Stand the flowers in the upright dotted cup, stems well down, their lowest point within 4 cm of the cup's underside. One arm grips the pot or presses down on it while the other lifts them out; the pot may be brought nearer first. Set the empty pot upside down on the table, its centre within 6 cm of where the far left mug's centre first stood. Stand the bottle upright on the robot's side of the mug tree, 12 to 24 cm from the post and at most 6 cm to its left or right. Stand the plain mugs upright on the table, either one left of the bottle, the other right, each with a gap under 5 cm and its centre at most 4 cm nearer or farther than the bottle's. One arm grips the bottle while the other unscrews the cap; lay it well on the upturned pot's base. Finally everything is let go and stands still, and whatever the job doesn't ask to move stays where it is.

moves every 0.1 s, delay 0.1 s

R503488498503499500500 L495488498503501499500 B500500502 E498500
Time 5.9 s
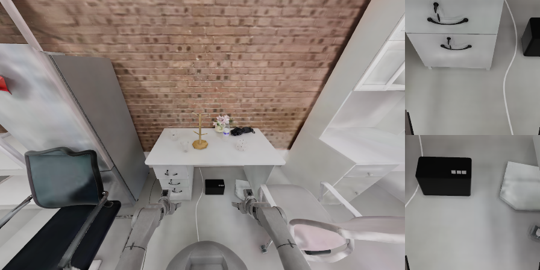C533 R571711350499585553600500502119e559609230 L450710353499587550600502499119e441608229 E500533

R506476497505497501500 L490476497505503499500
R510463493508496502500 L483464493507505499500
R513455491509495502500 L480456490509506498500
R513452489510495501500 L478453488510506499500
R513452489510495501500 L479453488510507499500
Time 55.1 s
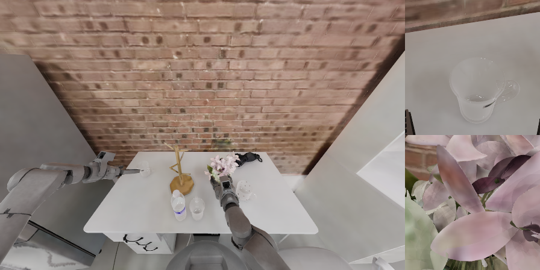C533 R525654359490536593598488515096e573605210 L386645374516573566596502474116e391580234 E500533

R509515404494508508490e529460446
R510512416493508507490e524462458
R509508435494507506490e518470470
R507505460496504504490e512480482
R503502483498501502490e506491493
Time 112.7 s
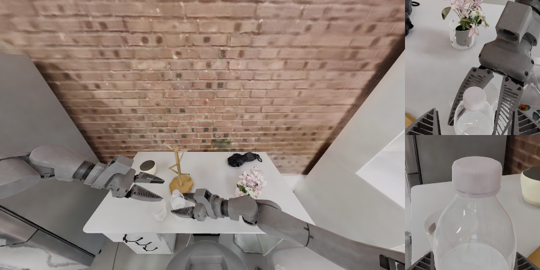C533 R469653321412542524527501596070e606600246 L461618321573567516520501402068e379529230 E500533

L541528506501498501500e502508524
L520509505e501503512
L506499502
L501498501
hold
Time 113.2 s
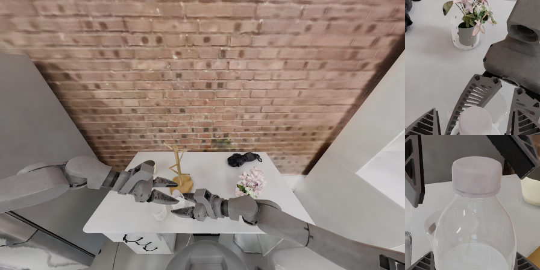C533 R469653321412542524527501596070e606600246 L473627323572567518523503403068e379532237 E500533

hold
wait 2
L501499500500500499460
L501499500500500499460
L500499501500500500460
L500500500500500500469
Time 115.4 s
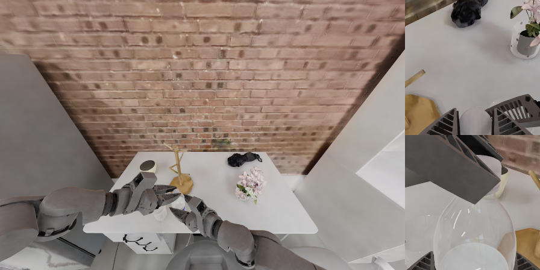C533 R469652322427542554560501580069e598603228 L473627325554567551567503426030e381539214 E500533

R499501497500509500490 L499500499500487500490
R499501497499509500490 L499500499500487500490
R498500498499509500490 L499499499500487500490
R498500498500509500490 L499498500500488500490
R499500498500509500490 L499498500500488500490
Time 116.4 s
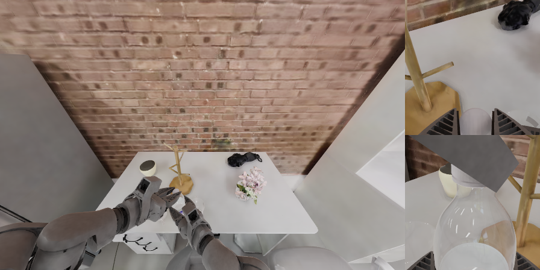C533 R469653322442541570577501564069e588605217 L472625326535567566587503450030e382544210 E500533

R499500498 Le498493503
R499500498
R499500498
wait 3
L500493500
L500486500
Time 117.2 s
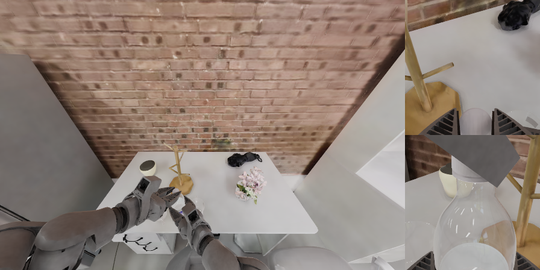C533 R469653322442541570577501564069e588605217 L472624325535567565587503450030e382542211 E500533

L500476500
L501470499
L501481499
L500495499
hold
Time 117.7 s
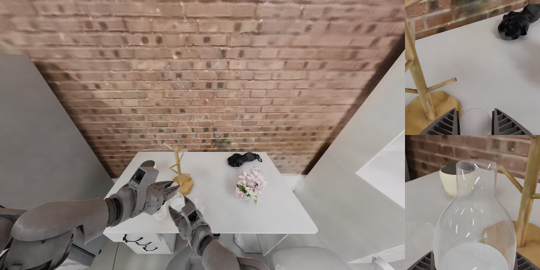C533 R469653321442541570577501564069e588605217 L471615326535567566587503451030e382540208 E500533

Le499496501
L501500498e499495501
L502501498
hold
hold
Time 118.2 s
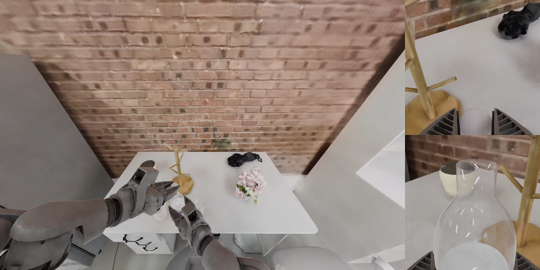C533 R469653321442541570577501564069e588605217 L472615325535567566587503451030e382539208 E500533

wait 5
L495500504500499500490e501502498
L484502515501496500490e501507498
L468506529502492500490e502514498
L452508541503489501490e503521500
L439509551504486501490e504528502
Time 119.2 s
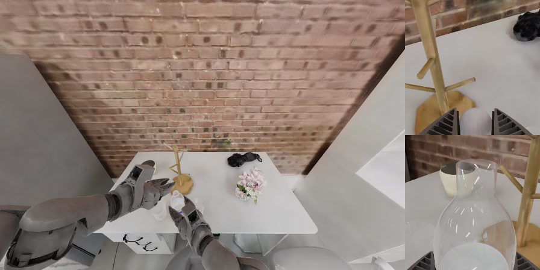C533 R469653321442541570577501564069e588605217 L460617335528566570591504459030e383545209 E500533

L430512556504483501490e505534505
L425514558504482500490e506538510
L422516559504482500490e507540514
L424520556503482499490e508542520
L432523554502483498490e509542526
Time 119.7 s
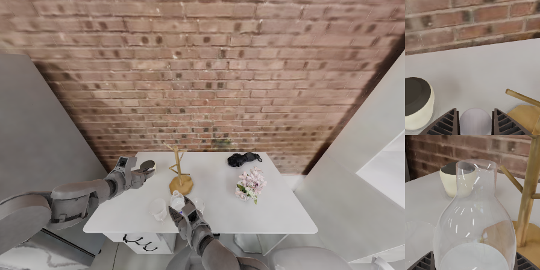C533 R469653321442541570577501564069e588605217 L423629360505563577599506488030e385562215 E500533

L440525551501485497490e510539532
L450526549501487498490e511536536
L463526546500489498490e511531539
L474524544499492497490e511526542
L480520541499493498490e511520541
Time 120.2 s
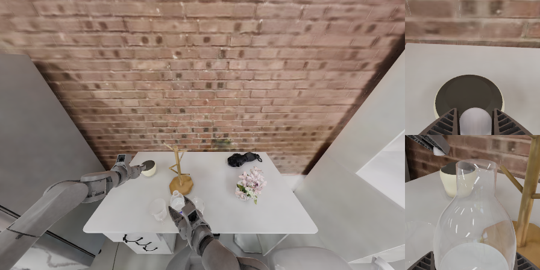C533 R469653321442541570577501564069e588605217 L400644379492564576600504508030e390577229 E500533

L489516536498495499490e510515538
L493512530498496499490e509511533
L496506524e507506524
L499503515e504503514
L502500507e502501507
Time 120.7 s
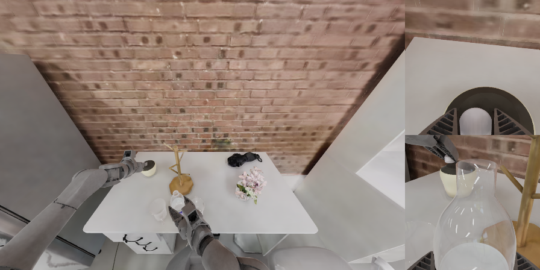C533 R469653321442541570577501564069e588605217 L395653392487567573599503515030e393584244 E500533

L503499503
L503499501
L503499501
L503499501
L502500501
L502500501
hold
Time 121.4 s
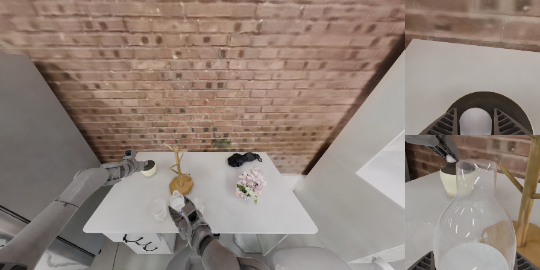C533 R469653321442541570577501564069e588605217 L395652394487567574599502515030e394584246 E500533

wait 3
L503501505
L505501510
L505499514
L502498512
L499500506
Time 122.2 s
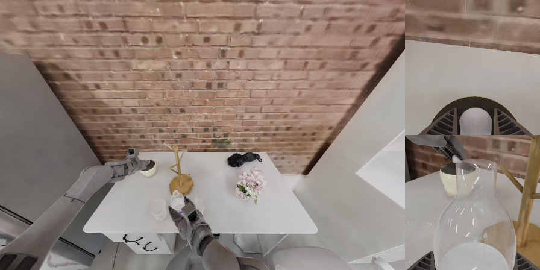C533 R469653321442541570577501564069e588605217 L398653398488567573599501514030e395585249 E500533

L497503502
L498504500
L499503501
R500500500500500500537 L499502501500500501530
R500500500500500500537 L499500500500500501530
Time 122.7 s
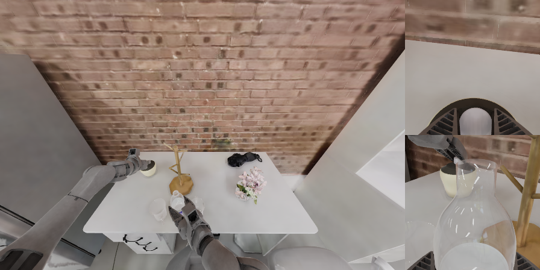C533 R469653321442541570577501564072e588605217 L398655398488567573599502515032e395585251 E500533

R500500500500500500532 L498498500500500501527
R500499500500500500507 L498499500500499501506
L497499500
hold
hold
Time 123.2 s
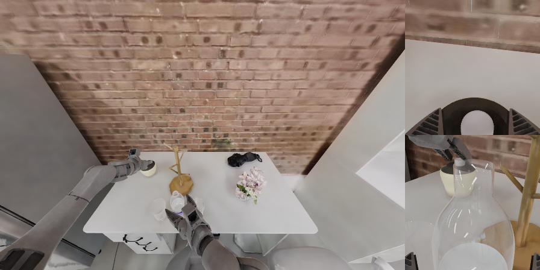C533 R469653321442542570577501564104e588605217 L398655398487567573599503515058e395585251 E500533

R505492496 L500493500
R510484491 L499487499
R518476487 L501481497
R522471483 L501478494
R525467479 L502477489
R527466477 L503476485
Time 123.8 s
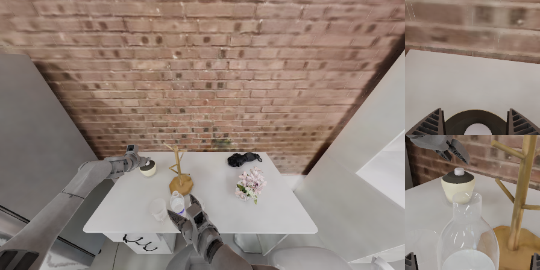C533 R477640314441541570577501564104e597599213 L397644397486566574599503516058e394584249 E500533

R526467477 L504477480
R525468478 L505479477
R515482487 L504491484
R505495494 L503501493
R502500500 L502504497
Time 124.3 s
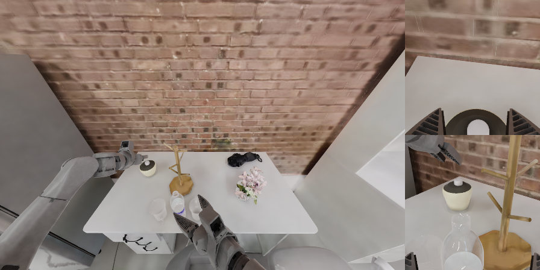C533 R485628307441541569577502564104e608590208 L398635390486566574599503515058e393583244 E500533

R502500501 L501502498
R502500501 L501502498
R502499502 L501502498
R501499502 L501502499
hold
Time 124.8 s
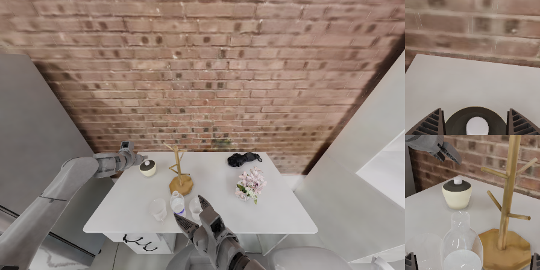C533 R486628307441542569577501564104e608590208 L399636390487567573599503515058e393583244 E500533

hold
hold
hold
hold
hold
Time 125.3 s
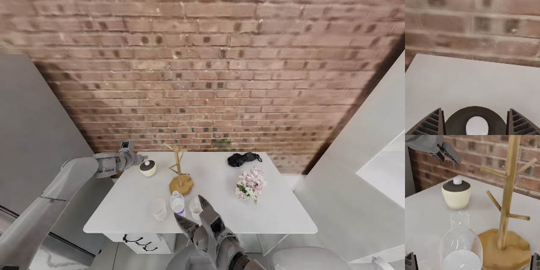C533 R486628307442542570577501564104e608590208 L399636390487567573599503515058e393583244 E500533

hold
hold
hold
hold
hold
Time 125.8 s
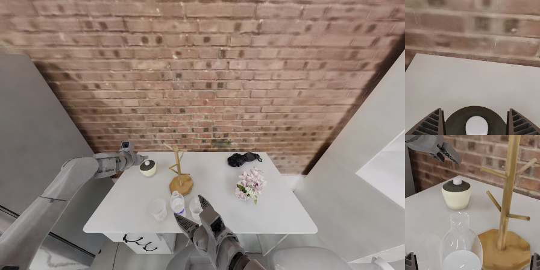C533 R486628307442542570577501564104e608590208 L399636390487567573599503515058e393583244 E500533

hold
hold
hold
hold
hold
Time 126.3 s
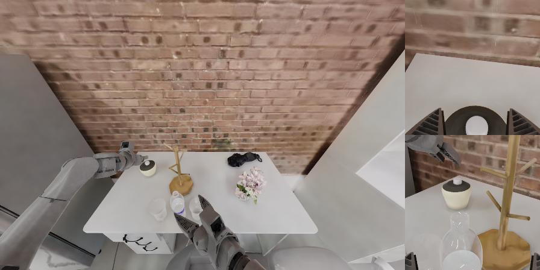C533 R486628307442542570577501564104e608590208 L399636390487567573599503515058e393583244 E500533

done
